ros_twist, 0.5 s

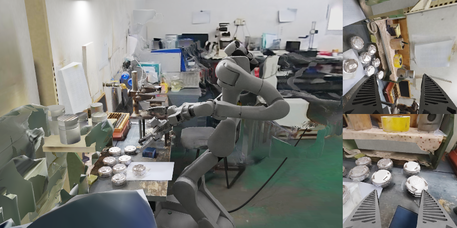R 557 42 81, 68 41 -61, 52 -86 -1, 111. L 364 252 362, 94 -2 -35, 35 -3 94, 119. Camera -328 1662 974, 36 -87 -34, -92 -38 0

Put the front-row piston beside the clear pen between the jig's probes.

right_twist: {linear: {x: 0.033, y: -0.050, z: -0.005}, angular: {x: -0.06, y: 0.07, z: -0.10}}
right_gripper: {position: 0.112}
left_twist: {linear: {x: 0.000, y: 0.000, z: 0.000}, angular: {x: 0.00, y: 0.00, z: 0.00}}
left_gripper: {position: 0.119}
